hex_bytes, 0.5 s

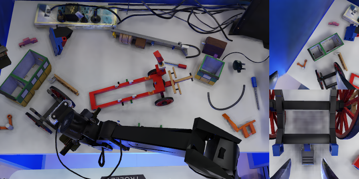R -144 814 204, -49 80 35, 59 1 80, 46. L -326 540 266, -31 84 45, 84 1 55, 88. Camera 856, 5 92 38, 100 -6 0

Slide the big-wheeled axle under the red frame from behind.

7FA8018B28008008007AA800800800800800800000
